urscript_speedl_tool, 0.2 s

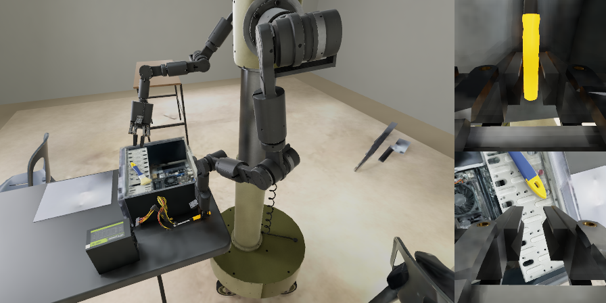R -434 618 974, -18 91 -37, -98 -20 -3, 19. L -117 857 736, -9 98 19, -43 -21 88, 14. Base. Camera 876, 0 56 83, 100 0 0

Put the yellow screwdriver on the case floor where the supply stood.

speedl(in_tool([0.000, 0.000, 0.000, 0.00, 0.00, 0.00]), a=5) # right
rq_move(191) # right
speedl(in_tool([0.002, 0.000, 0.001, 0.00, 0.00, 0.00]), a=5) # left
rq_move(255) # left
set_base([0.000, 0.000, 0.00])
